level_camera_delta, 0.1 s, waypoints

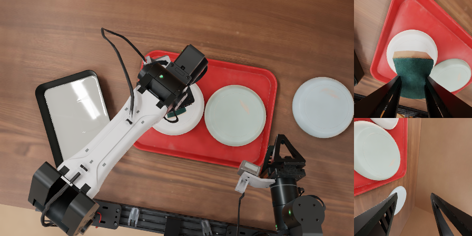R 235 672 -25, 1 42 91, 2 -91 42, 66. L -16 732 91, 3 100 4, 94 -4 35, 40. Camera 842, 0 100 6, 100 0 0

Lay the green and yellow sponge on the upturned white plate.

R500506500497497498501 L503545498496498503495
